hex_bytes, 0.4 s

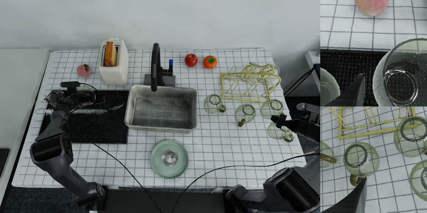R 507 754 282, -11 79 60, 96 24 -14, 99. L -422 855 474, -3 74 67, 100 0 4, 100. Camera 937, -2 91 42, 100 2 0

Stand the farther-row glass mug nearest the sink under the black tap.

8575E18908AD7749E90128018038058017FB7F1850
